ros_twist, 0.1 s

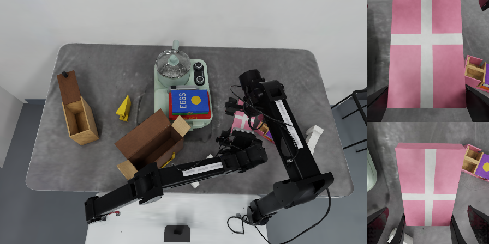R 340 -244 221, 20 -13 -97, -25 -97 8, 85. L 300 -240 144, 81 -26 -52, -26 -96 7, 75. Camera 4 11 941, 39 -3 -92, 2 -100 4

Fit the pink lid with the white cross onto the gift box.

right_twist: {linear: {x: 0.029, y: -0.016, z: -0.078}, angular: {x: 0.00, y: 0.00, z: 0.00}}
right_gripper: {position: 0.086}
left_twist: {linear: {x: 0.000, y: 0.000, z: 0.000}, angular: {x: 0.00, y: 0.00, z: 0.00}}
left_gripper: {position: 0.034}
